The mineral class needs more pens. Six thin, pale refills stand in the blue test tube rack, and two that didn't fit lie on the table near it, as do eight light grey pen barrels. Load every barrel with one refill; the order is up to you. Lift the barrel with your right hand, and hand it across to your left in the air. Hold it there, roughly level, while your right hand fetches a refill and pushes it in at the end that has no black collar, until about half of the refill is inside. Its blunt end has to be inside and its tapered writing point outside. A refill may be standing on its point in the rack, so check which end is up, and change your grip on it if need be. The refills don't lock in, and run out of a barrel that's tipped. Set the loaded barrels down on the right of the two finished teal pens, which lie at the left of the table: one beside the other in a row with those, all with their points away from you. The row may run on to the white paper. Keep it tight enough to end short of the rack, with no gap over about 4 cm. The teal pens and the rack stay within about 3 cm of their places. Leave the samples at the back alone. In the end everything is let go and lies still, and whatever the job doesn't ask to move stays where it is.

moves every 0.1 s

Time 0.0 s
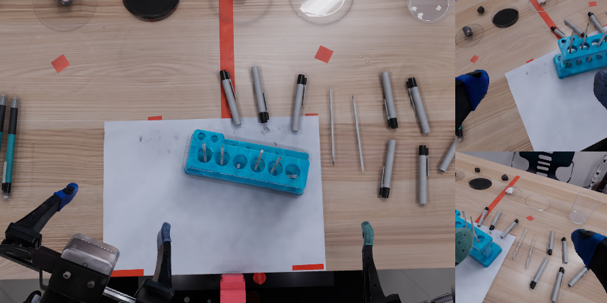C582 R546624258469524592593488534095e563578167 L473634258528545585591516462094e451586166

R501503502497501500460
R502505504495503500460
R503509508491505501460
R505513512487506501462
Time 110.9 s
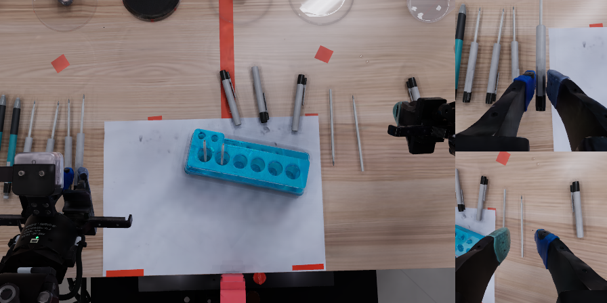C582 R556653287469585542595529510024e575602211 L453661268501572570600498500009e454603182

R522516501504495487500 L496516500501496503492
R520514501503496489500 L498513500500497501492
R515512500503497491500 L500507500
R513511501503497491500 L500503501
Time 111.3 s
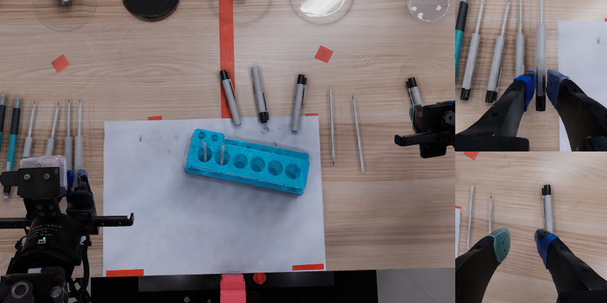C582 R563658288480587546598514517024e576601211 L452665268498571570600500503009e455604183

R511510499502497492500
R509508500501498494500
R508506500501498495500
R506503500501499497500
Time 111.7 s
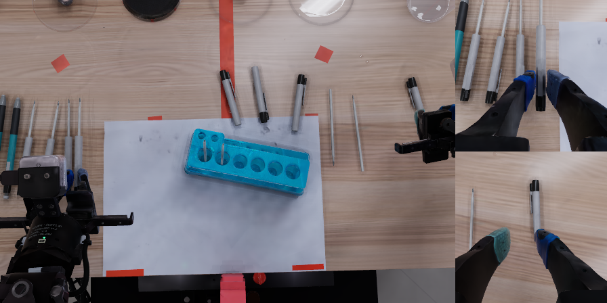C582 R565662287485587547598506519024e576601211 L452665268498571570600500503009e455605183

R506502501502499497500 Le494499500
R507504502502498496500 Le494499500
R507506500501498496500
R506504500501499496500
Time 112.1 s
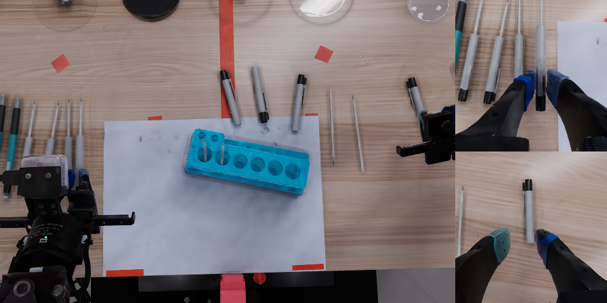C582 R567663288488587548598501521024e577601211 L452665268498571570600500503009e454604183

R504501501
R502500501
R502500501
R502499501
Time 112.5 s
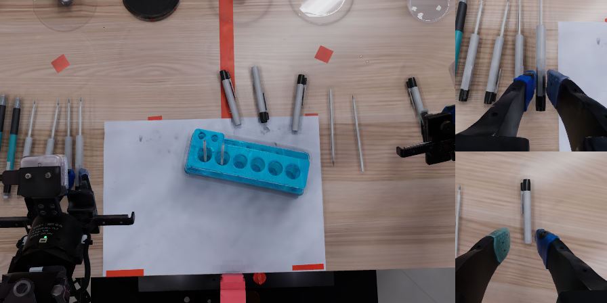C582 R568663288489587549598500522024e577601211 L452665268498571570600500503009e454604184

R502499501
R502499501
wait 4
R500509500500499500500 L501507500
R500518500 L501514500
R499524498499498501500 L501518499
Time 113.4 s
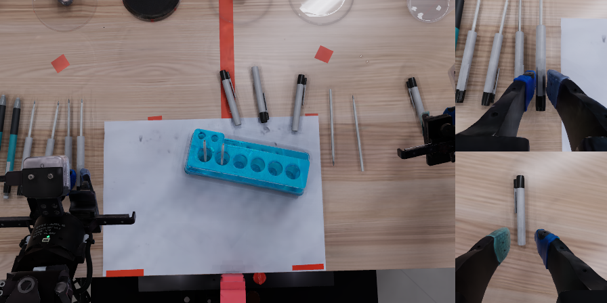C582 R569668288490587549597499523024e576602212 L452669268497571570600500504009e454605185

R497524499 L502518499
R499516500499500501494 L502513499
R498508500499500501494 L502508499
R497502501500499500479 L502503500500500500514
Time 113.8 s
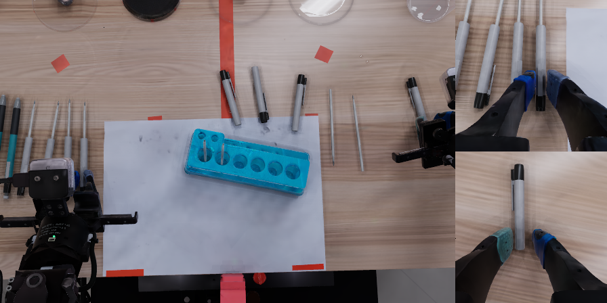C582 R569673287489587548597499523014e574603214 L452673269497571571600500504010e455606187

R497501501500499501481 L502502499
R497501501500500501492 L502501499
R497500501500500501492 L502501499500500500492
R496492500500500501492 L502493499500500500491
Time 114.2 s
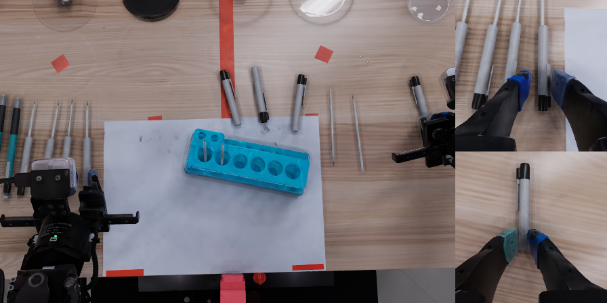C582 R569673288489587548597499524009e575602214 L452673269497571571600500504016e455606186

R496483500501499501492 L501485498499500500495
R495477500504493499492 L502468500500501499516
R496476499507487497492 L502457500501503499517
R492476498509484498492 L510457502500509496509e482488489
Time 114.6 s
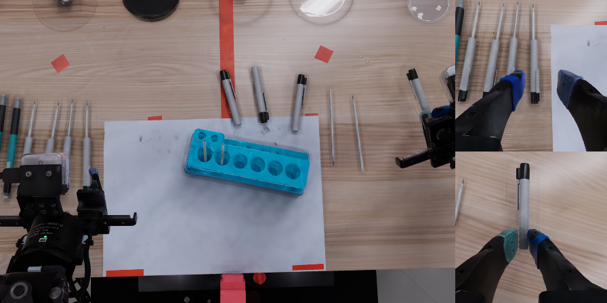C582 R566664288484583553593496536009e578600211 L454661268502572569600497500029e453603183

R492477497509483498492 L519464501498514493500
R492478497509483497492 L523469501498516492500
R492478498509483497492 L523473500498516492500
R490479498509483498492 L522474501498516492500
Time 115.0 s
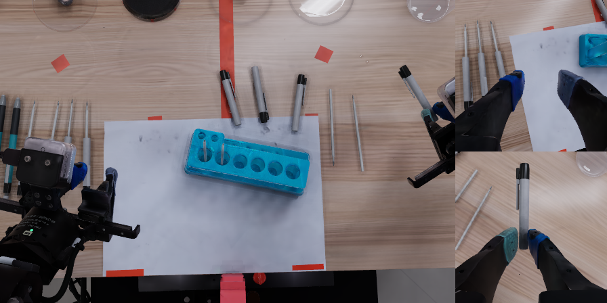C582 R563656288474577558583488554009e583595207 L463651268523574563597486481029e446601182

R490479498510483497492 L522473502498516492500
R488481497509482497492 L521472504499516492500
R485483497509482498492 L521473504499516492500
R482486498509483498492 L521473504499515492500
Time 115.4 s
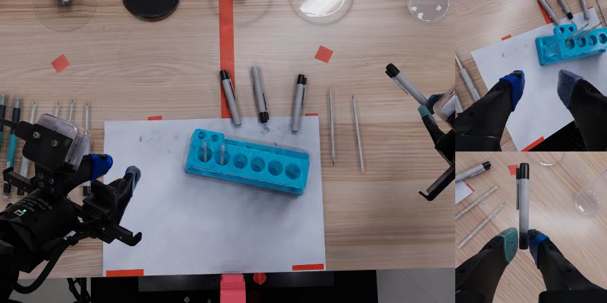C582 R558647288462569561567476570009e587590207 L473642268547572551587471461029e440601188

R478489498508483497492 L522473503499516492500
R475491498509483497492 L522475502499515493500
R473490501510483498492 L520477503499514493500
R473491501509483498492e504497511 L515482502500511495500
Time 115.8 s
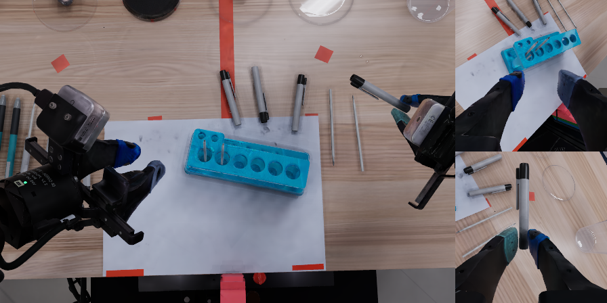C582 R547643287448563558545462581009e588589208 L482631269566566537572459444029e436603197

R472490502509483498492e503498513 L509488502501507497500
R473491502510482497492 L504496500500504498500
R473490502510483498492
R473491502509483498492
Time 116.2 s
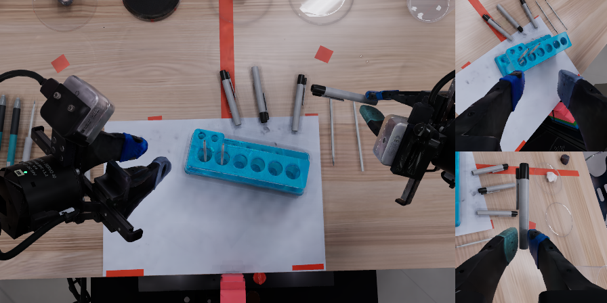C582 R537640287436557552521449583009e588589213 L484629269569564534568458440029e435603200

R472491501509483498492
R472491502510483499492
R472491501510483499492
R473492502509484498492
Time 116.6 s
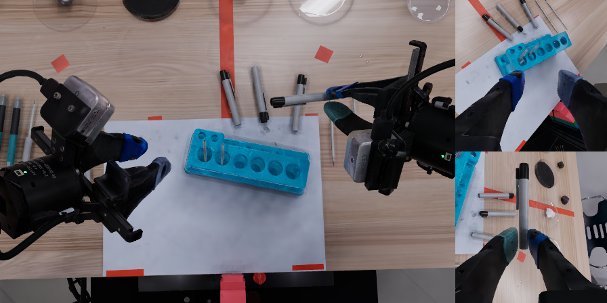C582 R525637287426553542499437578009e586591219 L484629269569564534568458440029e435603200

R473491502509483498492
R473491502510483498492e496501521
R473491502510484498492e495500522
R473491502510483498492
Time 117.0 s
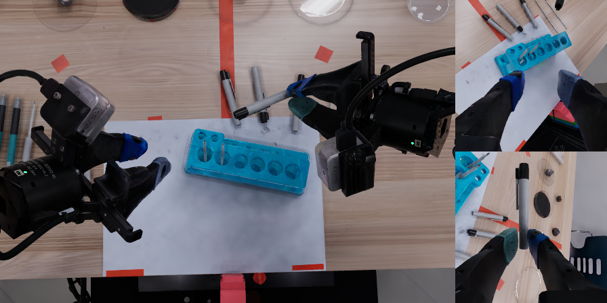C582 R516634286420551531481429568009e585592225 L484629269569564534568458440029e435603200

R473490502510483498492
R473491503510484498492
R473491502509483498492
R470491496508485498492
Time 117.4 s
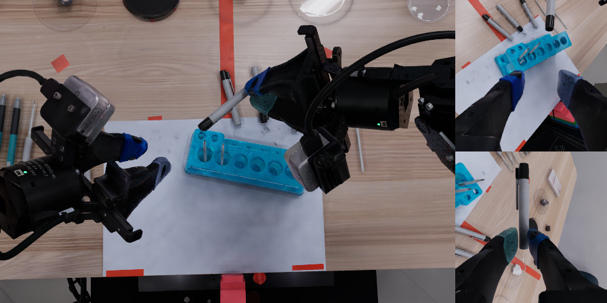C582 R503631286415550516463421548009e579594234 L484629269569564534568458440029e435603200

R469492492508487498492
R477495491505491499492
R482497489502496500492
R485499486
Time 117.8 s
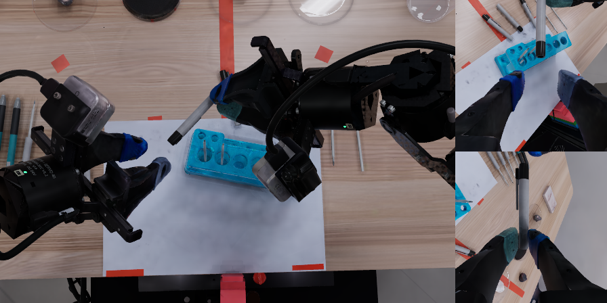C582 R495629282414550511457418539009e576595237 L484629269569564534568458440029e435603200

R484499484
R487500486
R490500489e500499501
R492501491e501498502
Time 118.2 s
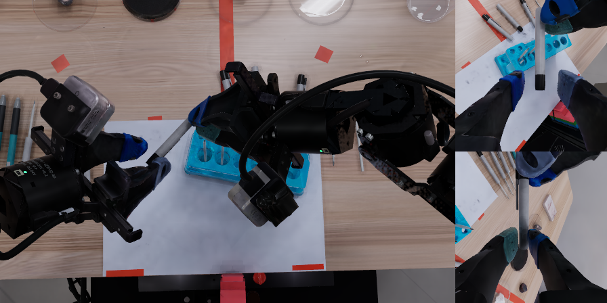C582 R490629277414550510457419539009e576596236 L484629269569564534568458440029e435603200

R494499494
R496498496
R495499495
R495500494
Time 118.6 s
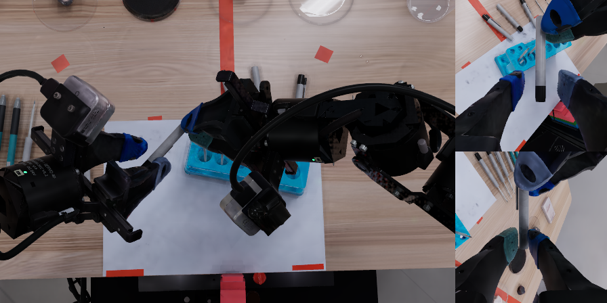C582 R489628276414550511457418538009e576596236 L484629269569564534568458440029e435603200

R495501494
R496501496
R498501497e501497503
R499501498e502497503
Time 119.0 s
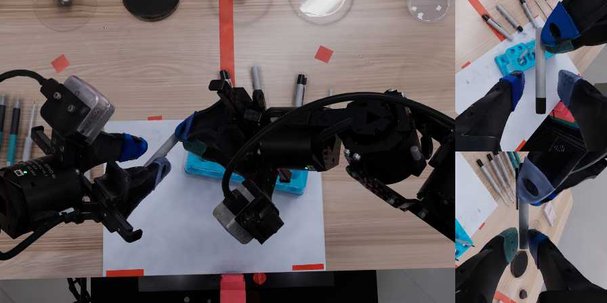C582 R487629273414550509457419539009e575596236 L484629269569564534568458440029e435603200

hold
R501499502
R501499502
hold
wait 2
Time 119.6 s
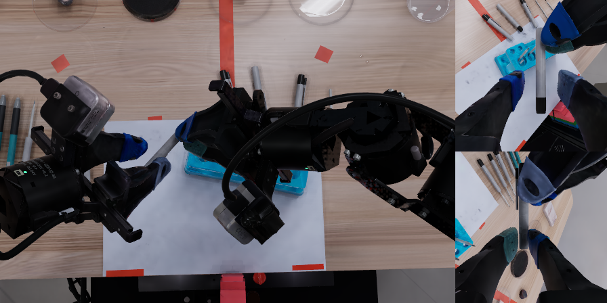C582 R487629274414550510457419539009e576596237 L484629269569564534568458440029e435603200

hold
hold
L501500500500500500489
L501501499500500500489
L501501500500500500475
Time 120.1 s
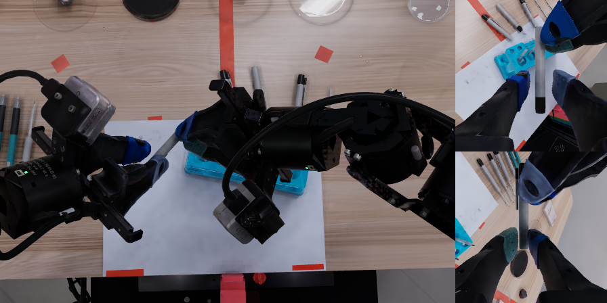C582 R487629274414550510457419539009e576596237 L484629269569564533568458440014e435603200

L501501500500500500480
L500501500500500500492
L500501500500500500492
R500500500500499500516 L500501500500500500492
R500499500500499500516
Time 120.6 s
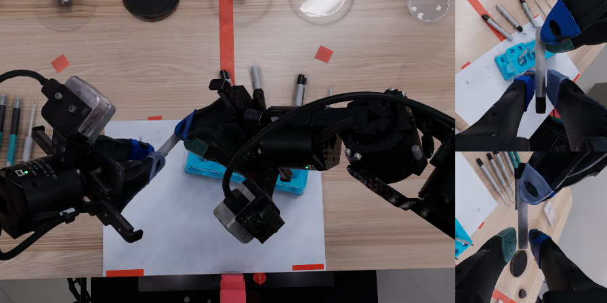C582 R487629274414550510457418539012e576596237 L484630269569564533568458440009e435603200

R508496502500500500512
R515494502e513487501
R526491504499501501493e519482497
R532489504498502502493
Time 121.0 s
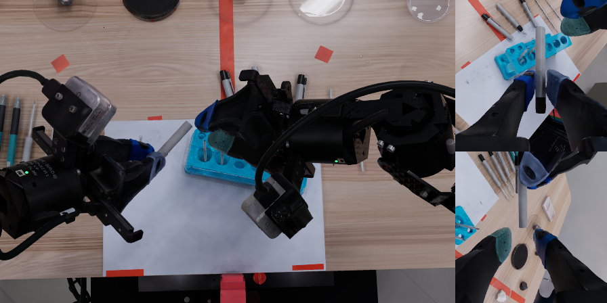C582 R493626275413549510458418540021e580592237 L484630269569564533568458440009e435603200

R527492503497503501500
R514498500493507504500
R506505495488510507500
R505511493487511508500
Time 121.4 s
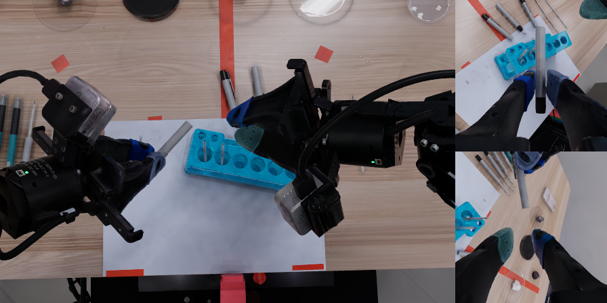C582 R500625275411544514470421553017e585589232 L484630269569564533568458440009e435603200

R505511495487512508500
R504512495486512507500
R504512495486512507500
R504512494487512507500
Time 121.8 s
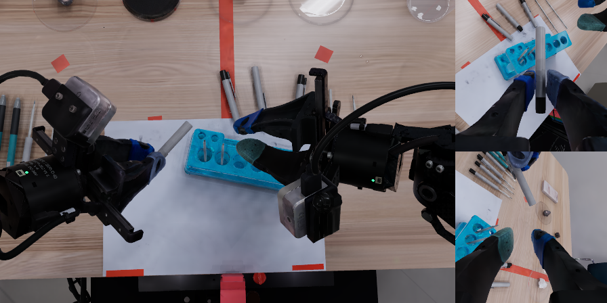C582 R501628274410537522489431571017e585591226 L484630269569564533568458440009e435603200

R504512494487513507500
R504512494486513508500
R504511494486512508500
R504511495487512508500
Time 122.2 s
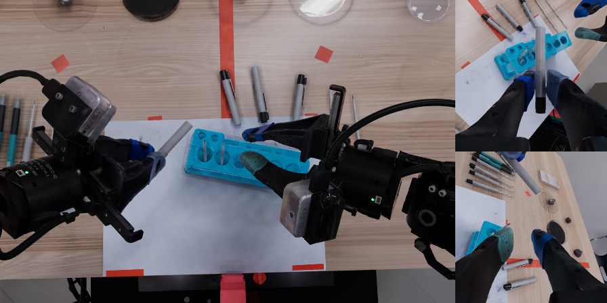C582 R503631272411533531508444582017e586592222 L484630269569564533568458440009e435603200

R503511495487512508500
R502512494486512508500
R502511494486512508500
R503511494487512508500
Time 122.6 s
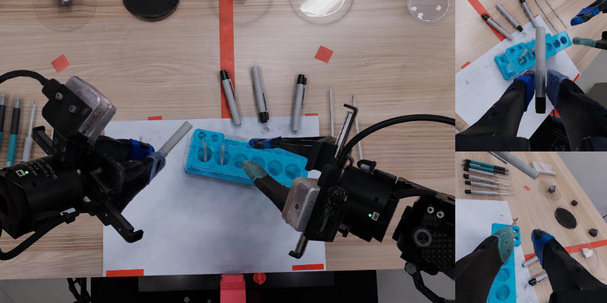C582 R505635271414529542531464588017e585594217 L484630269569564533568458440009e435603200

R503511494487512508500
R502513494486512508500
R501514495486512508500
R500516496487512508500
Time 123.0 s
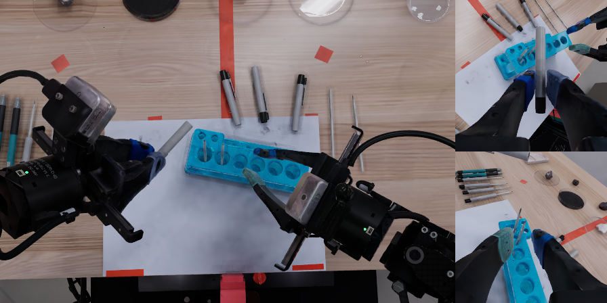C582 R506639270419529550547483586017e583595213 L484630269569564533568458440009e435603200

R499516497489511507500
R499512497492507505500
R499510498494505504500
R499509499494505504500e491507492
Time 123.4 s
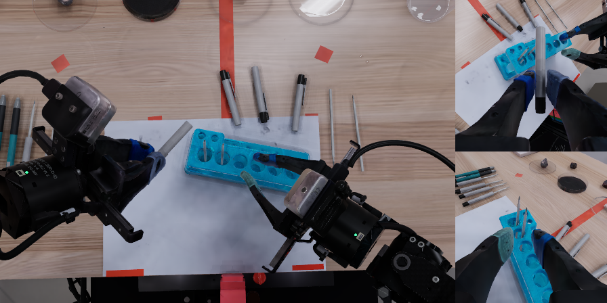C582 R506644269423530556558497581017e580598211 L484630269569564533568458440009e435603200

R498509498494505504500e491507491
R499509498495505503500
R499507498496503502500
R499506499496503503500
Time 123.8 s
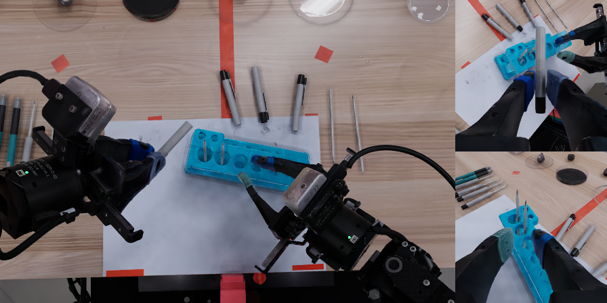C582 R505647269425531559563505577017e577600208 L484630269569564533568458440009e435603200

R499508499495504503500
R499506497496503502500
R499502498
hold
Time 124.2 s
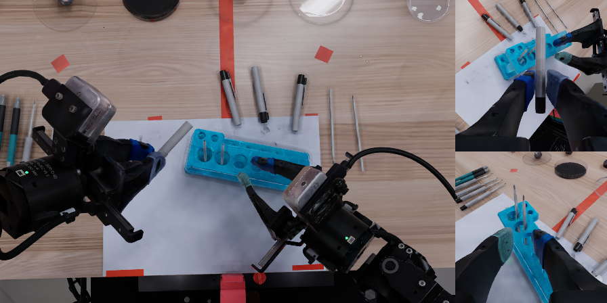C582 R505649269427531560566509575017e576601208 L484630269569564533568458440009e435603200

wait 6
R496502503
R492503506
R487503511
R484504514
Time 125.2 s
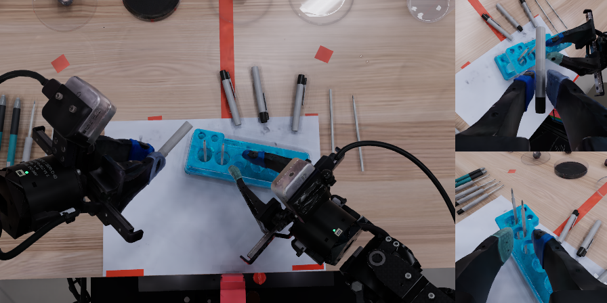C582 R502650272427532561567510574017e573603209 L484630269569564533568458440009e435603200

R486504512
R490503510
R495502506501499500483
R497500502501499500483
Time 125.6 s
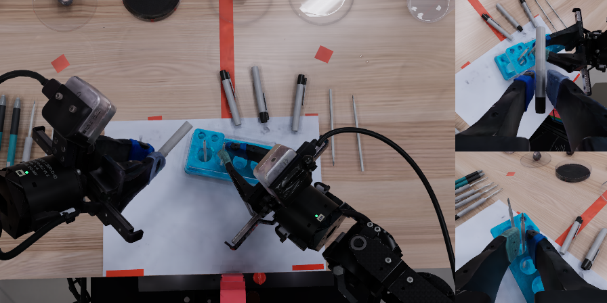C582 R498652275427532561567510574004e569606211 L484630269569564533568458440009e435603200

R499499500501499500495
R498498500
R498490500
R498482500
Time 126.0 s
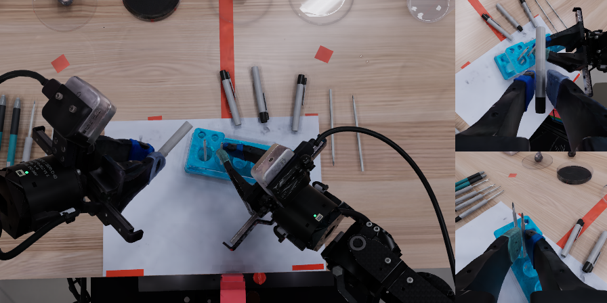C582 R497649275427531561566510575002e570605211 L484630269569564533568458440009e435603200

R500468501
R502460500
R501457501
R500462500
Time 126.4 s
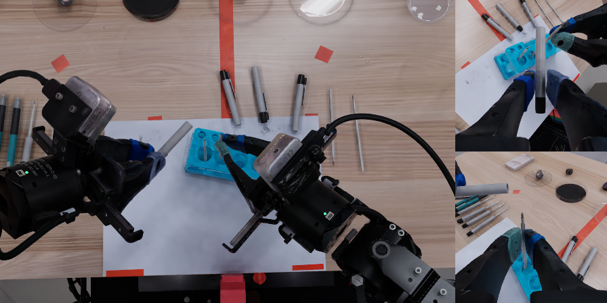C582 R498635275427531560566510575002e575602210 L484630269569564533568458440009e435603200

R502476503494502504498
R504486508488504507498
R507493512486504507498
R507494514486504508498
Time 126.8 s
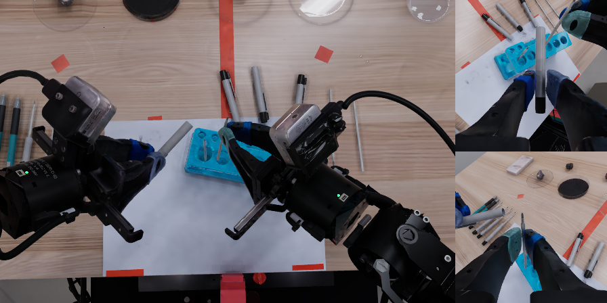C582 R499631278427536558568530567002e576602211 L484630269569564533568458440009e435603200

R507494515486505508498e495504503
R506495514485505508498e493505503
R506494514485505509498
R507495514486505509498
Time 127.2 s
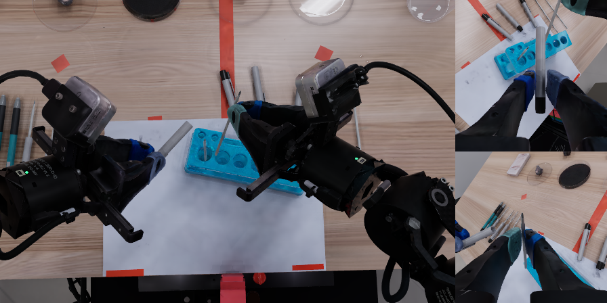C582 R501629283426540554567553552002e574603212 L484630269569564533568458440009e435603200

R507496515486506508498
R506498514485505508498
R506497514485505508498
R508499514485506508498
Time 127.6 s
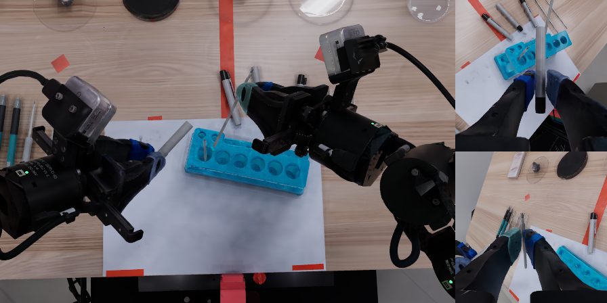C582 R503628287425543550563571533002e572604215 L484630269569564533568458440009e435603200

R506499514485506508498
R506501513484505508498e482510505
R506500513485505509498e478511505
R507500513485507509498
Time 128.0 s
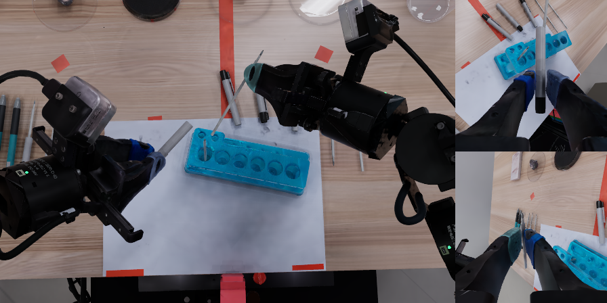C582 R505629292423546545555583510002e566607218 L484630269569564533568458440009e435603200

R507501512484506508498
R505500513484505509498
R506500513485505509498e479506511
R506500513485506508498e476507511
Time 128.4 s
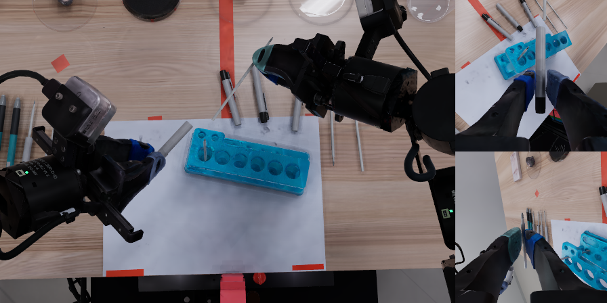C582 R507630296421547539545588485002e561609222 L484630269569564533568458440009e435603200

R504499511485506509498
R502500508486505508498
R498500502492503504498
R496499497e483504497
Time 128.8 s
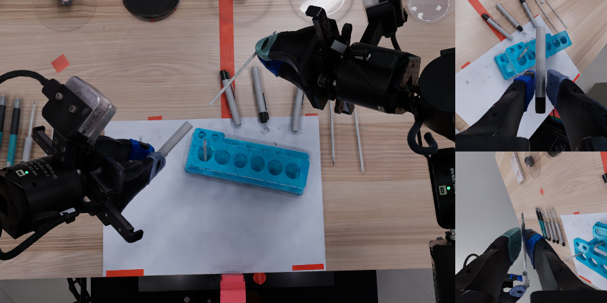C582 R507630297420547536537588469002e556610225 L484630269569564533568458440009e435603200

R495499495e480505494
R494498495
R496499495
R497500495
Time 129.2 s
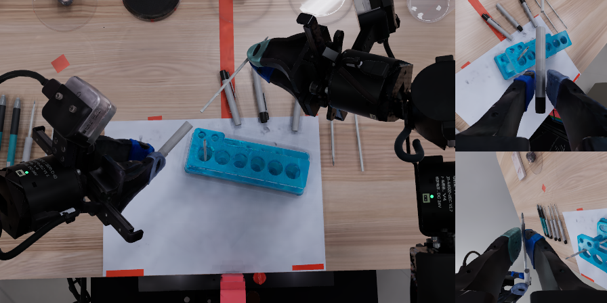C582 R505630295419546536536588469002e552611223 L484630269569564533568458440009e435603200

R498501497e490502497
Re491501499
hold
hold
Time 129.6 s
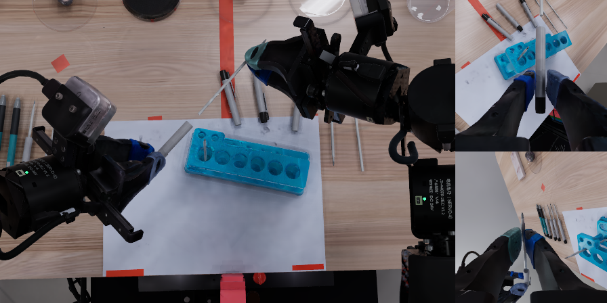C582 R505630295419546536536588468002e549612222 L484630269569564533568458440009e435603200

hold
R497500497
R494500494
R493500494
R495501495
